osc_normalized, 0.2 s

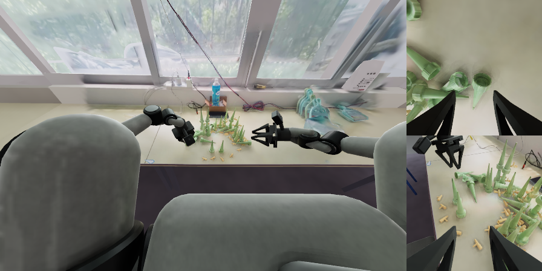R 445 -184 150, 35 86 -38, 93 -37 0, 39. L 494 143 66, 12 -19 -98, -46 86 -22, 45. Base. Camera 66 57 531, 70 0 -71, 0 -100 0

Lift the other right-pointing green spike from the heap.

[0.000, 0.000, 0.000, 0.000, 0.000, 0.000, 0.11, 0.020, 0.047, -0.027, 0.102, -0.058, -0.076, -0.02, 0.000, 0.000, 0.000]
